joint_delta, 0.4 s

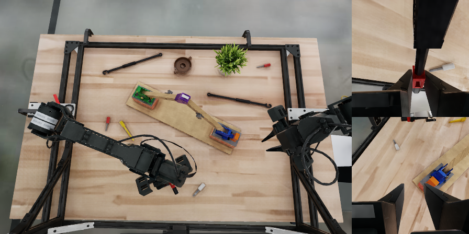R joints 23 41 45 -54 -1 -2, -87 -270 202, -26 59 -76, 90 43 2, 26. L joints -21 118 88 -35 12 -140, -211 29 73, -33 -30 -90, 46 -88 12, 14. Camera -170 12 913, 23 1 -97, 2 -100 0

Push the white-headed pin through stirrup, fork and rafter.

R514777597610466430512 L557279378444464854486
